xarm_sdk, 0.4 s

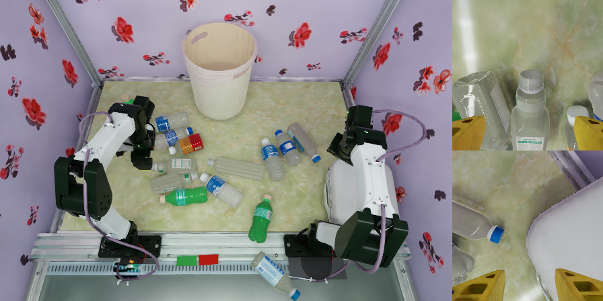R 260 -396 172, 34 -25 -91, -58 -81 1, 37. L 280 259 115, -1 2 -100, 100 4 -1, 66. Camera -165 0 946, 49 -1 -87, -1 -100 1
right.set_servo_cartesian([259.8, -395.6, 172.3, 179.3, -24.8, -35.4])
right.set_gripper_position(334)
left.set_servo_cartesian([279.7, 258.9, 114.7, -179.4, -1.3, 92.5])
left.set_gripper_position(598)

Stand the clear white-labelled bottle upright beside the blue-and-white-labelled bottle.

right.set_servo_cartesian([259.9, -395.6, 172.5, 179.4, -24.9, -35.4])
right.set_gripper_position(329)
left.set_servo_cartesian([290.7, 258.7, 77.1, -181.6, -0.6, 92.9])
left.set_gripper_position(449)
